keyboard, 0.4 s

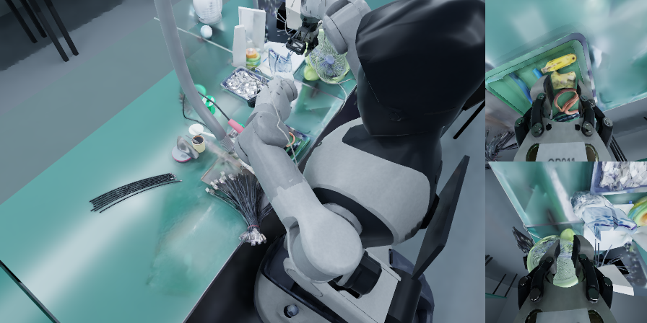R 242 752 1036, 0 100 0, -77 0 64, 20. L 114 932 797, -1 97 24, 83 -12 55, 45. Camera 950, 0 83 56, 100 1 0

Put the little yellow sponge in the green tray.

R> x1 L> r54 w1 z25
